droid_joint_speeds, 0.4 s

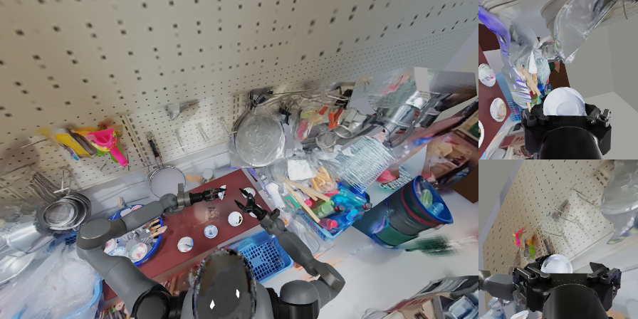R joints -43 51 -16 87 82 21 -48, 519 -41 281, 40 74 54, 91 -26 -33, 102. L joints 151 34 -85 -91 -148 26 41, 529 22 286, 24 -97 -3, -24 -9 97, 82. Camera -86 -19 1245, 66 -3 -75, -3 -100 2

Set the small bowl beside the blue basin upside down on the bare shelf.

[0.18, -0.71, -0.14, 0.47, -0.46, -0.70, 0.50, 0.00, -0.44, 0.09, 0.24, 0.08, 0.67, 0.18, -0.49, 0.34]
